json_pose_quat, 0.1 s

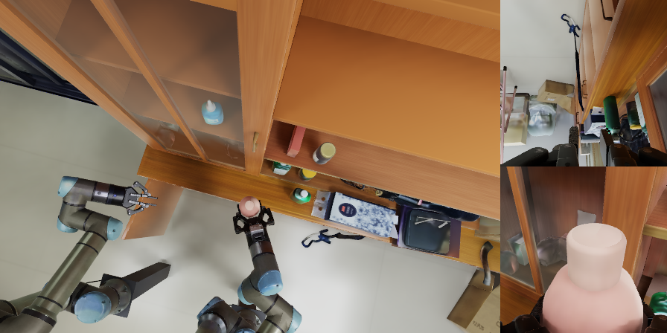R 515 -208 764, 77 39 -51, 44 -90 -1, 73. L 451 166 681, 7 -85 -52, 100 5 6, 22. Camera 444 -223 1919, 18 4 -98, 22 -98 0
{"right": {"position": [0.515, -0.208, 0.764], "rotation": [0.116, -0.845, -0.197, -0.483], "gripper": 0.073}, "left": {"position": [0.451, 0.166, 0.681], "rotation": [0.372, 0.611, 0.621, -0.320], "gripper": 0.022}}

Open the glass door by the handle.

{"right": {"position": [0.507, -0.254, 0.794], "rotation": [0.115, -0.842, -0.205, -0.486], "gripper": 0.034}, "left": {"position": [0.473, 0.118, 0.739], "rotation": [0.383, 0.577, 0.654, -0.303]}}
